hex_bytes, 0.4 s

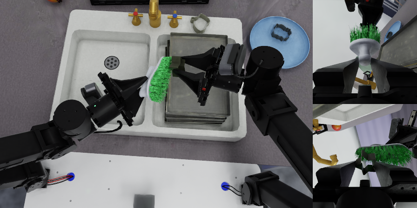R 63 574 284, -93 15 35, -37 -25 -89, 40. L -23 582 242, 80 0 59, 27 89 -36, 23. Camera 816, 1 95 31, 100 -1 0

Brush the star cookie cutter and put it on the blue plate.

7FC7DE7FE82F7FE7F1FFF7457C592B8108E27F3FFF
